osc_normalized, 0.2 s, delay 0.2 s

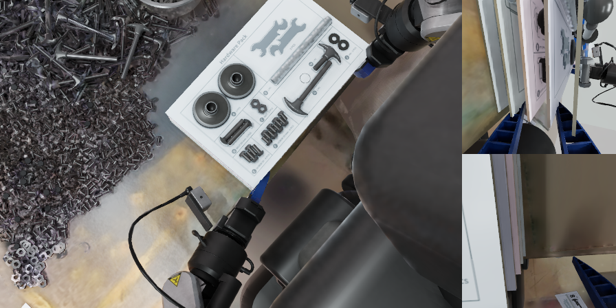R 185 -392 30, 16 -1 -99, 0 -100 1, 102. L 178 -28 48, 19 -92 -34, 0 -34 94, 40. Camera 152 99 1002, 12 -13 -99, -74 -67 0

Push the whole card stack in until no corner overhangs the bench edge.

[0.003, 0.001, 0.004, -0.004, 0.000, 0.004, -1.00, 0.003, 0.001, 0.001, 0.000, 0.000, 0.000, 0.22]
